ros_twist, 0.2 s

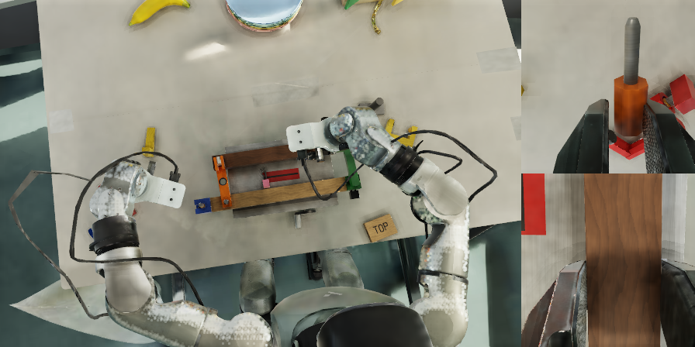R 338 -15 83, -2 42 -91, 100 5 1, 30. L 282 335 86, 3 13 -99, -94 33 1, 13. Camera 176 101 833, 16 -2 -99, -10 -99 0

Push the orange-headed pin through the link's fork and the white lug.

right_twist: {linear: {x: 0.000, y: 0.000, z: 0.000}, angular: {x: 0.00, y: 0.00, z: 0.00}}
right_gripper: {position: 0.000}
left_twist: {linear: {x: 0.117, y: -0.094, z: 0.113}, angular: {x: -0.12, y: 0.01, z: 0.32}}
left_gripper: {position: 0.000}
